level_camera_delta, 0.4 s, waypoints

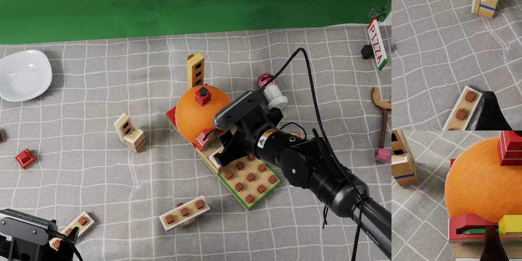R 60 794 334, -46 70 54, 76 1 65, 38. L -218 756 133, 19 71 68, 96 1 -28, 34. Camera 929, 0 92 38, 100 0 0

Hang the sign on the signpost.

R521480495503504500501 L500500500500500500499
